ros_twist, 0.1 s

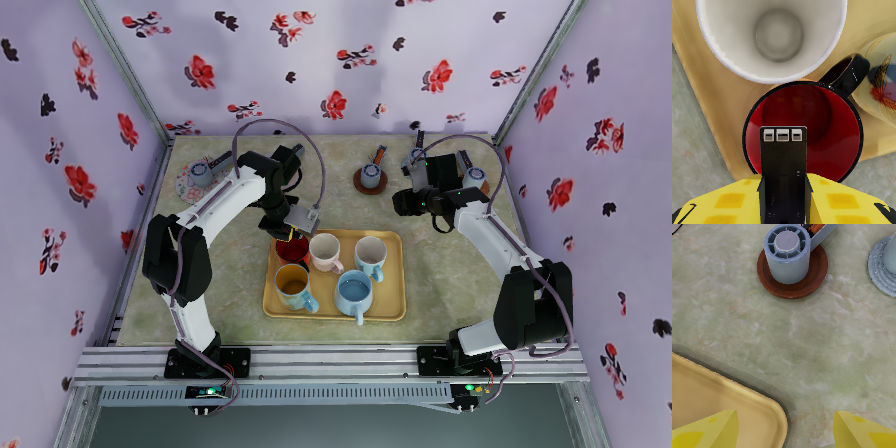R 372 -193 171, 57 28 -77, 35 -93 -8, 47. L 294 111 141, -7 -20 -98, -94 34 0, 19. Camera -168 2 960, 51 -1 -86, -1 -100 1

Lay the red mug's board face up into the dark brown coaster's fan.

right_twist: {linear: {x: 0.009, y: 0.042, z: 0.047}, angular: {x: 0.30, y: -0.20, z: 0.24}}
right_gripper: {position: 0.046}
left_twist: {linear: {x: 0.087, y: -0.055, z: 0.019}, angular: {x: -0.37, y: -0.12, z: 0.56}}
left_gripper: {position: 0.000}
